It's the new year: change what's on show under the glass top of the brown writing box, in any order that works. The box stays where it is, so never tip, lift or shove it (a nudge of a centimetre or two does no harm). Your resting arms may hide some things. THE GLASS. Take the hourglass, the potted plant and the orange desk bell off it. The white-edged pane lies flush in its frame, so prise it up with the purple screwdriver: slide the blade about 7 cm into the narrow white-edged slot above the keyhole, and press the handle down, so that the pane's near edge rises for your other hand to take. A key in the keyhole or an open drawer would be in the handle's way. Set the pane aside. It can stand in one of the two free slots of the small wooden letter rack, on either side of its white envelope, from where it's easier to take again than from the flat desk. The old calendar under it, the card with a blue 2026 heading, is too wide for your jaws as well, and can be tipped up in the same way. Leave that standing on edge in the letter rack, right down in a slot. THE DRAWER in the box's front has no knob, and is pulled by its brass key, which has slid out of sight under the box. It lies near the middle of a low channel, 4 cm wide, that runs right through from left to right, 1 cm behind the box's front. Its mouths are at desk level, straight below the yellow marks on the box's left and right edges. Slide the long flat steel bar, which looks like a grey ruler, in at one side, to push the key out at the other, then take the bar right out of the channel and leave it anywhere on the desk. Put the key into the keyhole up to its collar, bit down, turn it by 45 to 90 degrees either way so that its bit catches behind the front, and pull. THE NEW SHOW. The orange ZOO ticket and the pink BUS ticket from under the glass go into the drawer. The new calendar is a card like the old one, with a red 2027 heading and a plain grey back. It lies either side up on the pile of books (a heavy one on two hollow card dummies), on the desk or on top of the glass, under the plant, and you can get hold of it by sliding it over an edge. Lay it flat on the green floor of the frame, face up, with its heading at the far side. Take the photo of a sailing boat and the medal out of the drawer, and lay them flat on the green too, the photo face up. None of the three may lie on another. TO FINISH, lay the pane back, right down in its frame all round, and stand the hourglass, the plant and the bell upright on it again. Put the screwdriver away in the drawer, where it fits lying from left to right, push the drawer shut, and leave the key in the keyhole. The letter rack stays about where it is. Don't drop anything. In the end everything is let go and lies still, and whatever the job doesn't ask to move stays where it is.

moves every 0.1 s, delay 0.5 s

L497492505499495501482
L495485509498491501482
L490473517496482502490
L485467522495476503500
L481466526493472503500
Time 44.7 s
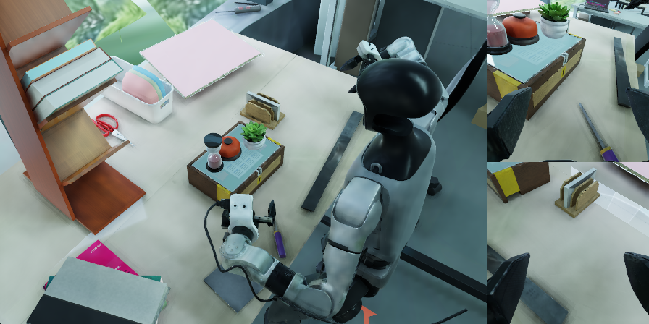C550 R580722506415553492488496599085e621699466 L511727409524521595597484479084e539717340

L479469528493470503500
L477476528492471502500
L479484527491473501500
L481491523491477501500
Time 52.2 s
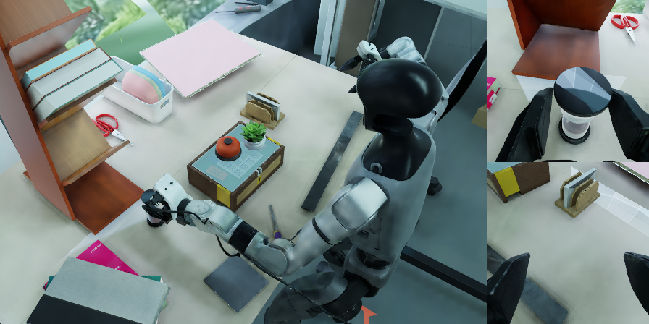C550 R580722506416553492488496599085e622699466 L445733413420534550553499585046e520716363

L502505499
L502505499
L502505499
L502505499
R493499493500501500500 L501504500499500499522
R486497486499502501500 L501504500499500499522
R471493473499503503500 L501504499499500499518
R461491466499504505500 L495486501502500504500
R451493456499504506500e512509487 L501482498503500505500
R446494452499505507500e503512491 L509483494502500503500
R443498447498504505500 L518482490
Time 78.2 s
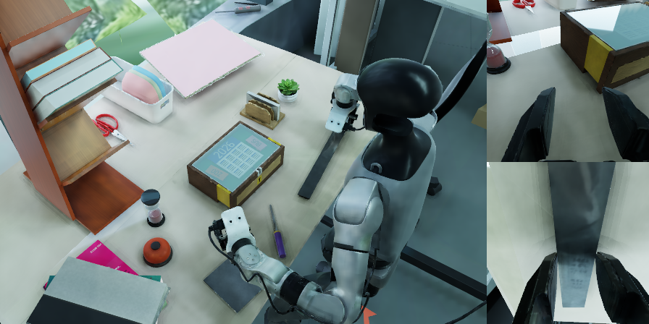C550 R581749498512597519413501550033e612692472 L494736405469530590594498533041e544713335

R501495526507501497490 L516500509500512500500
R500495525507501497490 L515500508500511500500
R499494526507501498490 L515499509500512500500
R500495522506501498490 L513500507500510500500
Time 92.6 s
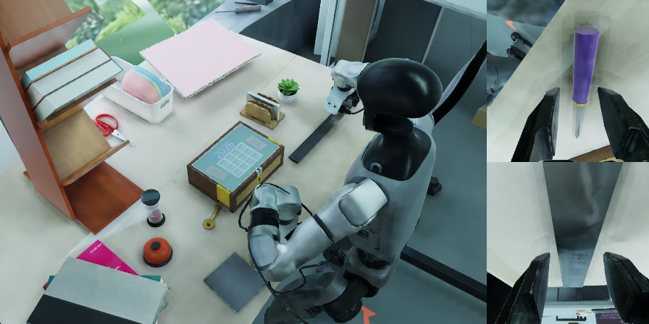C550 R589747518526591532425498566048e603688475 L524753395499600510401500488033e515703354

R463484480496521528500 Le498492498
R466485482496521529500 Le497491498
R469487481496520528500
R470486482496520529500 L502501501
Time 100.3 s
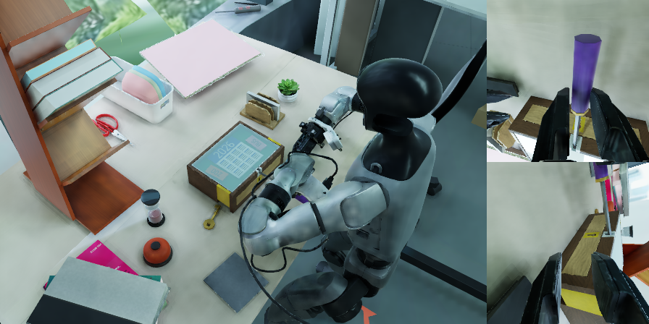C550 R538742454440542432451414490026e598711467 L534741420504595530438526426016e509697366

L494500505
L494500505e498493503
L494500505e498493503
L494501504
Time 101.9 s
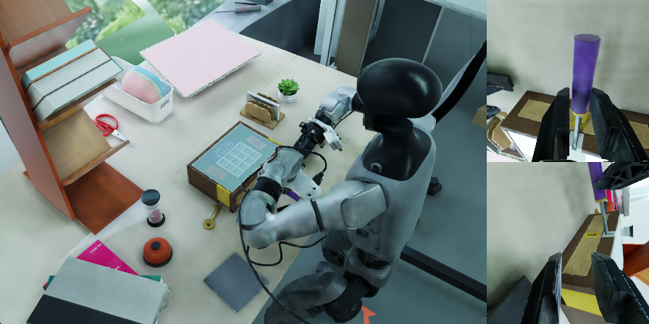C550 R539742455440542432451414490026e598711467 L529742424505596529437526426016e508694369

L496496503
L494497505
L491497507
L491497507
L500500500500500500490
L500500500500500500490
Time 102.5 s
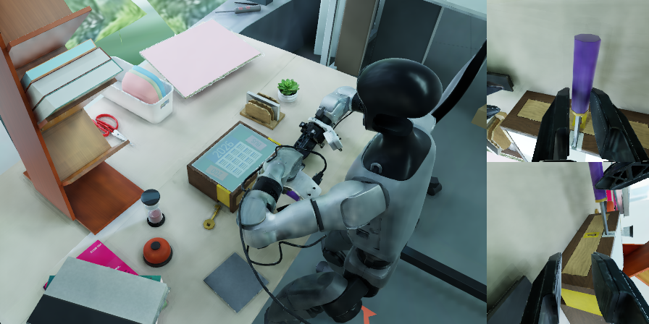C550 R538742455440542432451414490026e598711467 L529742424505596529437525426016e508694369

hold
hold
hold
L499500500502499502490
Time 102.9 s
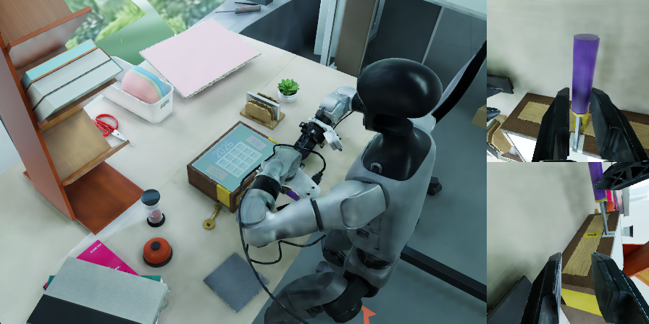C550 R538742455440542432451414490026e598711467 L529742424507596527436525427016e508694370

L499500500503499503490
L499500500503499503490
hold
hold
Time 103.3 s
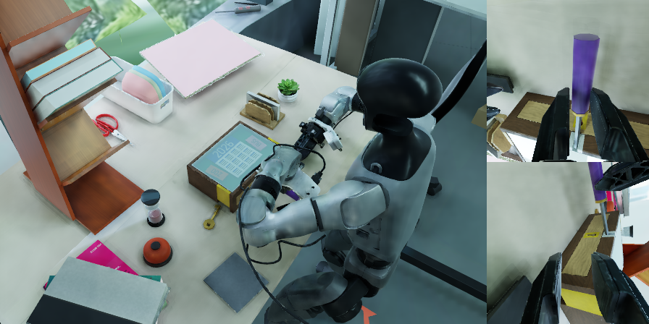C550 R538742455440542432451414490026e598711467 L529742424506596527437525427016e508694370

hold
hold
L498499501
L496499503500500499490
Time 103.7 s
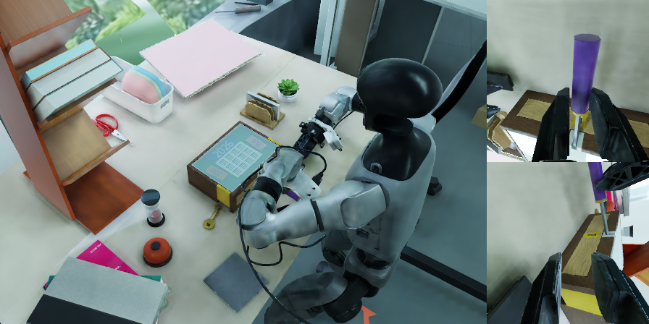C550 R538742455440542432451414490026e598711467 L529742424504595530437525427016e508694369

L493499505
L492499507
L500500500500500500490
L500500500500500500490
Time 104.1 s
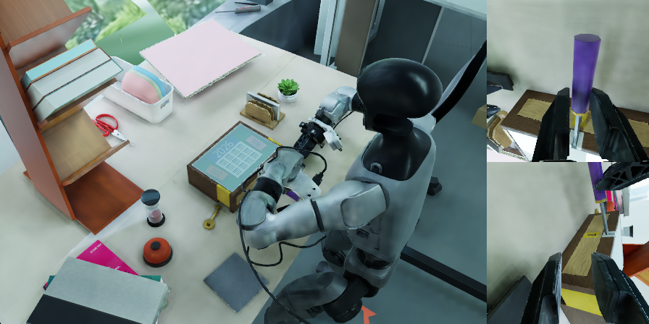C550 R539742455440542432451414490026e598711467 L529742424504595530437525427016e508694369

hold
hold
hold
hold
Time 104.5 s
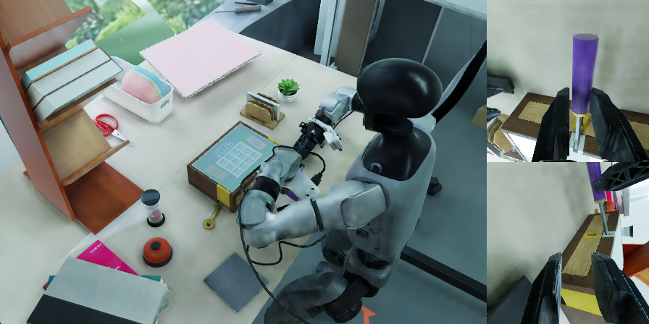C550 R539742455440542432451414490026e598711467 L529743424507596528435526428016e508694369

L501499500498499498490
L503498499497499496490
L505497498497498495490
L505497497497498495490
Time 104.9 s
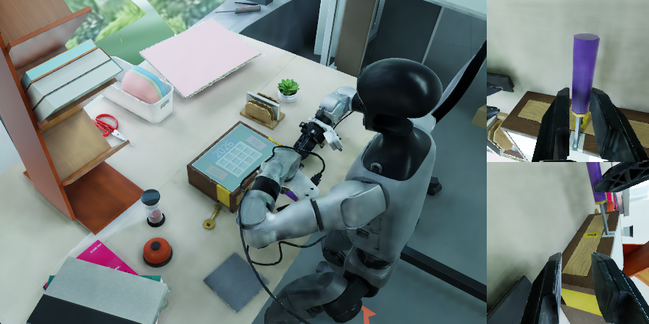C550 R538742455440542432451414490026e598711467 L528743424506595529435526428016e508694369

L504498497497498496490
L502499499
hold
hold
hold
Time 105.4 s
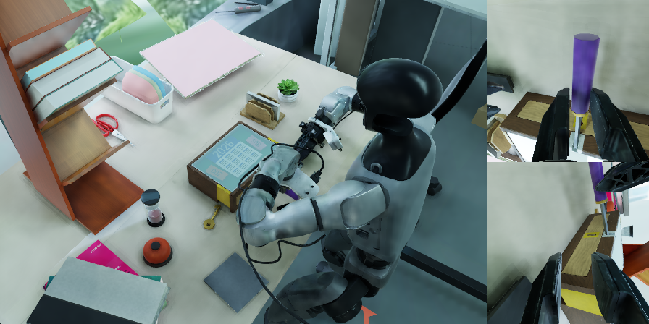C550 R538742455440542432451414490026e598711467 L529742424508596527437526426016e508694370

hold
L499500501
L496500503
L495500504
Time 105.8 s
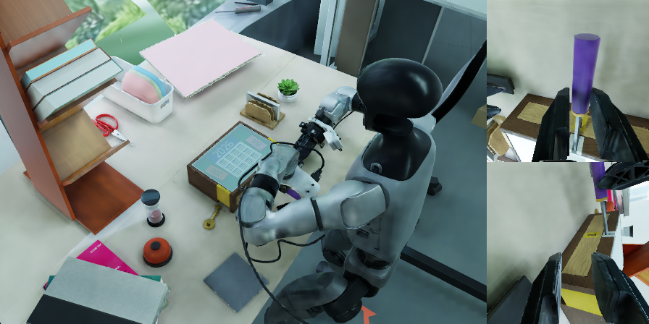C550 R538742455440542432451414490026e598711467 L530742424510596525439526425016e508693370

L494500505
L494500505
L494500505
L494500505
L493500506
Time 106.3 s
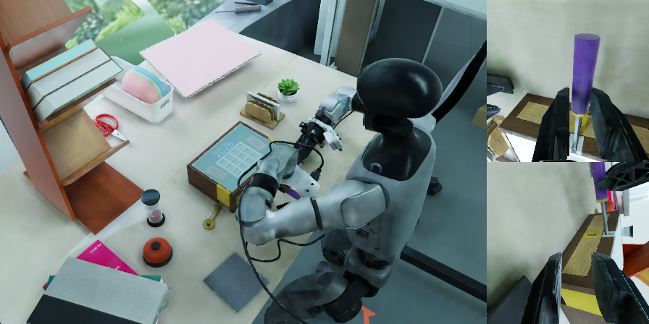C550 R538742455440542432451414490026e598711467 L529742424511596525439526425016e508693370

L494500505
L493500505
L493500505
L493500506
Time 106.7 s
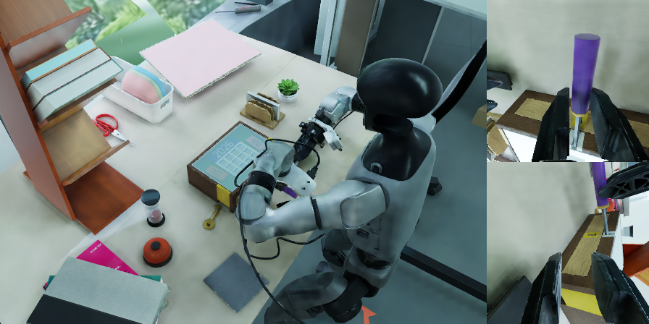C550 R538742455440542432451414490026e598711467 L527742426511596524439526425016e508693372

L493500505
L493500506
L494499505501500501490
L493499505
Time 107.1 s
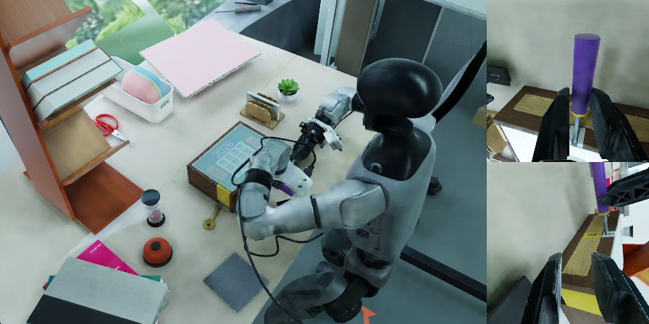C550 R538742455440542432451414490026e598711467 L525742428511596524439526425016e508693373

L493499506
L492499506
L494499505
L496499503
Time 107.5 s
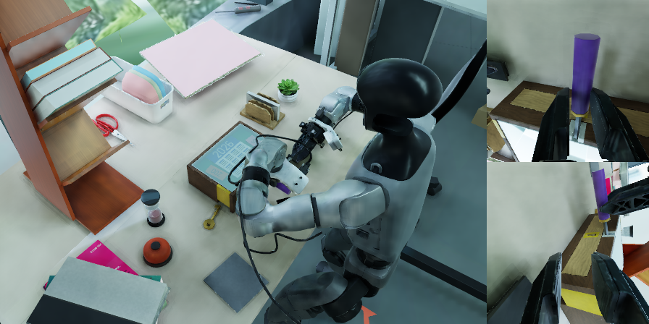C550 R538742455440542432451414490026e598711467 L523742429511596524439526425016e508693375

L497499502
L498499502
L498499502
L498499501
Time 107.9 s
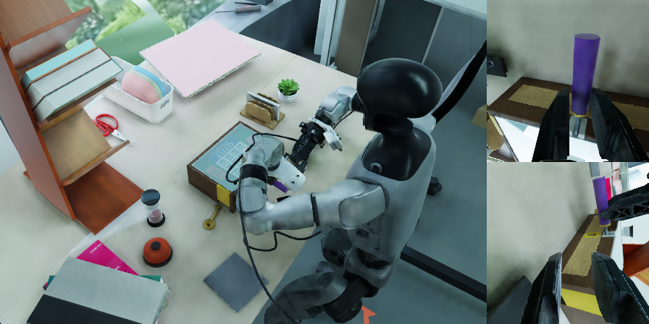C550 R538742455440542432451414490026e598711467 L522742430511596524439526425016e508693376

L498499501
L498499501
L498499501
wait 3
R499493504498504501500 L499501501504500504490
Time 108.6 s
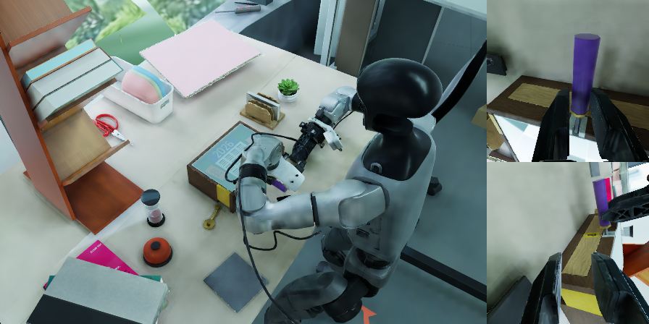C550 R538742455440542432451414490026e599711467 L521742431511596525439526425016e508692376

R497485508496508503500 L499503501507500508490
R496478510494511505500 L499504501508499510490
R495476509493511506500 L499504502509500511490
R494473511492511506500 L499504502509500511490
R493473512492512506500 L498505502509500511490
R494473512492512506500 L498505502509499511490
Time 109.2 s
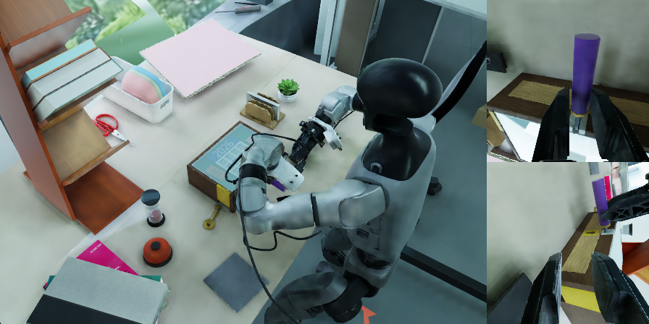C550 R538740456437541434451413493026e600710468 L521742431507596529438527426016e508693375

R494474512493512506500 L498505502509499511490
R496480509495508505500 L499503502507499507490
R496482508496507505500 L499503501506500506490
R497484507496507504500 L499503501505499506490
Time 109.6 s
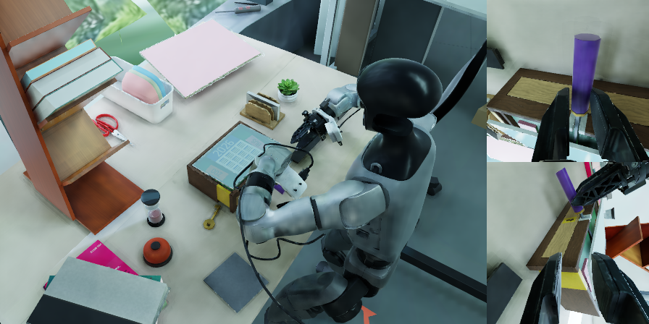C550 R537734459428533440456411504026e605709468 L520744431497593537435526429016e508695372

R497484508496507504500 L499503501505499506490
R498487506496506504500 L499503501504499505490
R498489506497505503500 L499503501504499504490
R499490505497505503500 L499503501504499504490
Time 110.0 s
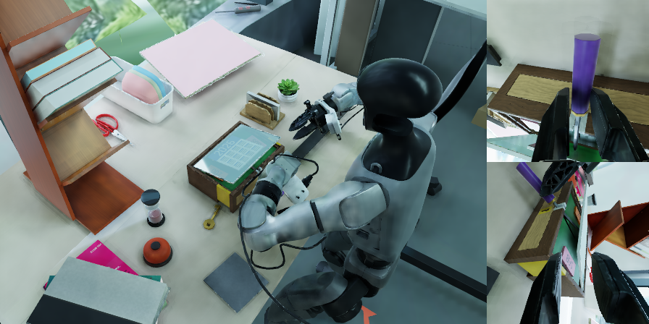C550 R536727462419526446461409515026e609707468 L520745432487588545432525431016e509698369

R498489506497505503500 L499503501504499504490
R499490505497505503500 L499503501504500504490
R499490506498504502500 L500503501503500504490
R500493504499503502500 L500502501502500502490
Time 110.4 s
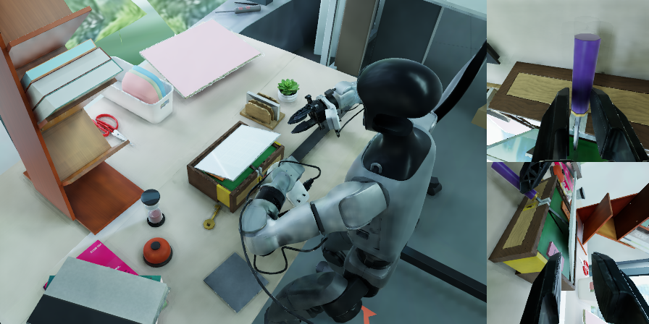C550 R535723464415521451466409521026e611707468 L519745432481585549431524432016e510699368

R500496503
R500497501
hold
hold
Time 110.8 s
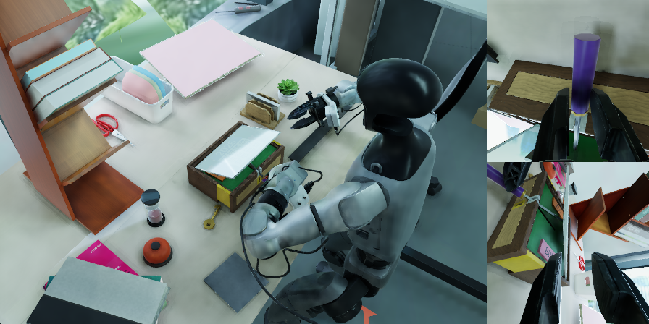C550 R535721465412517455469408526026e612706467 L519746432477582553429523433016e511701367

hold
hold
hold
hold
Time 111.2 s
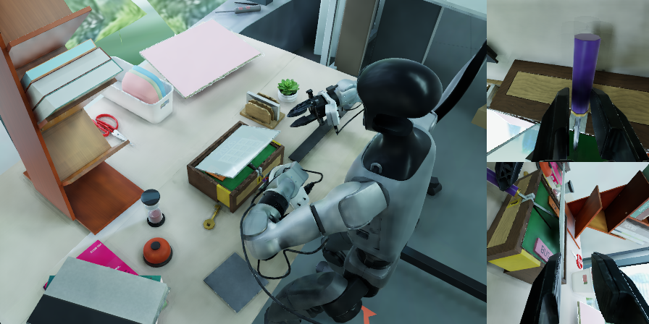C550 R535720466412516456470408526026e612706467 L519746432476581553429523433016e511701366

hold
R496507499499500499500
R492514497498500498500
R488519495498500497500
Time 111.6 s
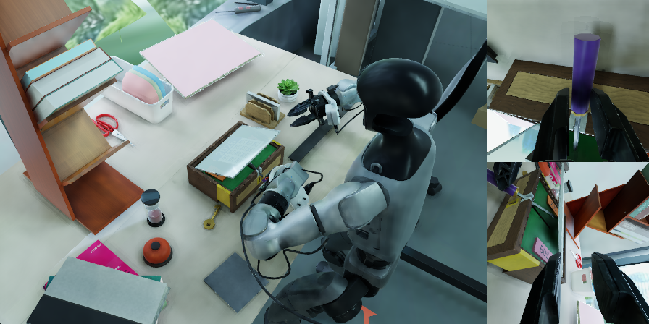C550 R535719466411516457471408526026e612706467 L519746432476581553429523433016e511701366

R487518494499499497500
R486513493
R487509493
R487507493
R486505492
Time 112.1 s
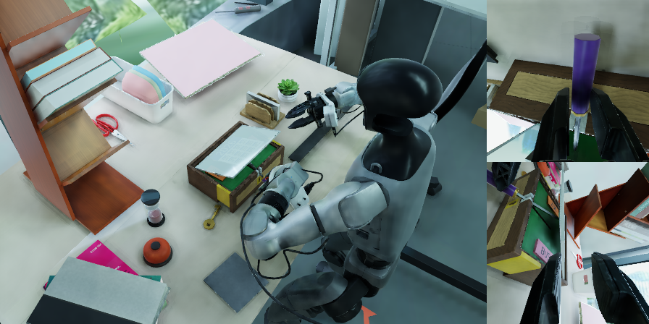C550 R533722465411515457470409529026e610708467 L519746432476581553429523433016e511701366

R485504491
R486505492
R486504491
R486504491
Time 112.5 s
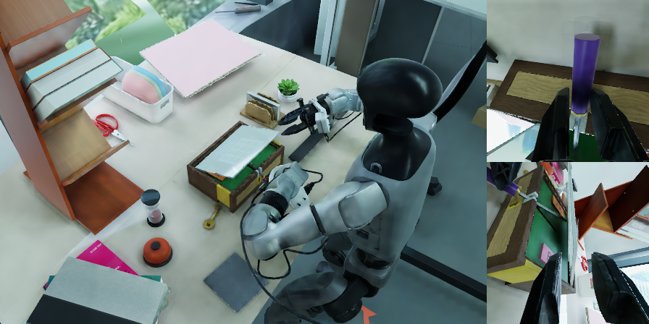C550 R528725463412516456469410529026e607711466 L519746432476581553429523433016e511701366

R486504492
R486505492
R491504494
R495503497
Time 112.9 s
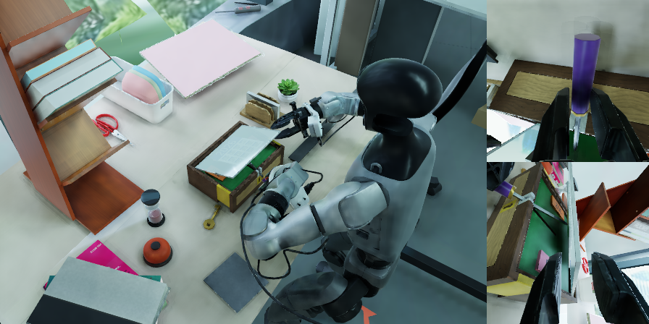C550 R523726460412516456469410530026e603713466 L519746432476581553429523433016e511701366

R498501498
R498500498
R499500498
R499500497
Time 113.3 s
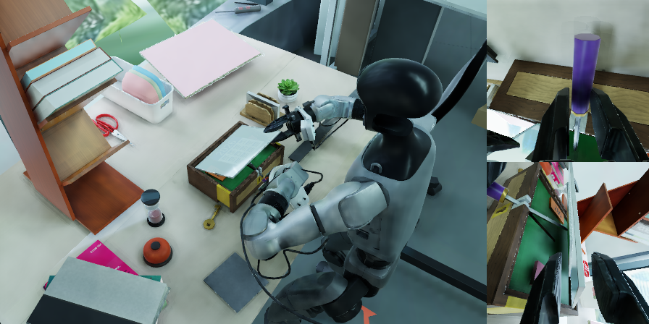C550 R519727458412516456469410530026e600714465 L519746432476581553429523433016e511701366

R499500498
hold
hold
hold
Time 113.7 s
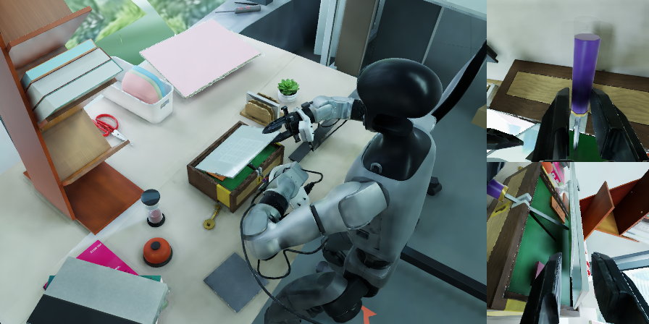C550 R518728458412517456469410529026e599714465 L519746432476581553429523434016e511701366

hold
R500500500500500500474
R500500500500500500474
R500500500500500500487
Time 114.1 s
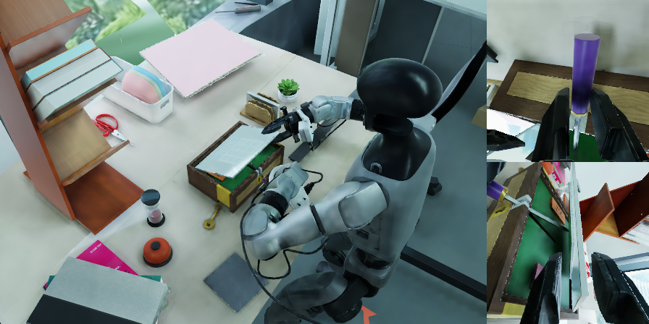C550 R518728458412517456468410529026e599714465 L519746432476581553429523434016e511701366

hold
hold
hold
hold
